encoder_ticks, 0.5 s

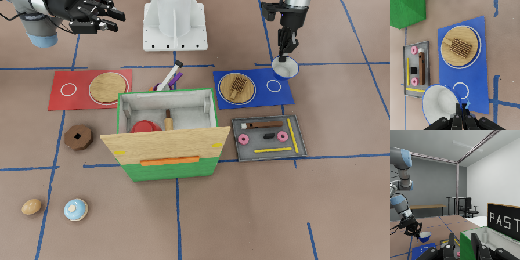R joints 18 -84 107 17 77 11, 335 -138 349, 43 90 0, 90 -43 0, 34. L joints -5 -71 -130 -117 -67 4, 260 381 113, 42 -1 -91, -91 1 -42, 4. Camera 844 2 810, -41 7 -91, 6 100 4
2250,1092,3263,2244,2925,2168,34,1995,1239,572,716,1287,2089,4

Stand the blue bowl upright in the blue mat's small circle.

2251,1092,3262,2244,2925,2169,34,1996,1193,666,671,1288,2089,0
